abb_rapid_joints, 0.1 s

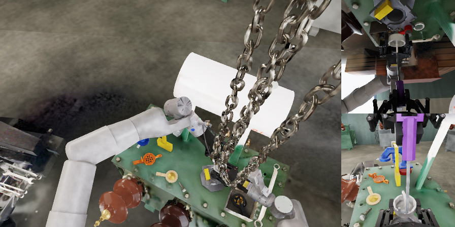R joints 52 35 -75 -58 62 -19 52, 519 -43 147, 22 97 -14, 98 -22 0, 39. L joints -99 20 107 -53 112 -9 66, 524 -30 271, -9 -75 -65, 99 -13 2, 15. Camera 149 0 1107, 47 22 -86, 43 -90 0
T_ROB_R: MoveAbsJ [52.3,34.8,-75.4,-57.7,61.7,-18.6,51.7], vmax, fine, tool0;
T_ROB_R: g_MoveTo 39.2;
T_ROB_L: MoveAbsJ [-98.6,19.7,107.4,-53.2,112.3,-9.4,65.8], vmax, fine, tool0;
T_ROB_L: g_MoveTo 14.7;

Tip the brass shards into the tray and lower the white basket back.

T_ROB_R: MoveAbsJ [51.9,34.1,-75.4,-56.3,61.8,-19.5,52.1], vmax, fine, tool0;
T_ROB_R: g_MoveTo 0.0;
T_ROB_L: g_MoveTo 0.0;
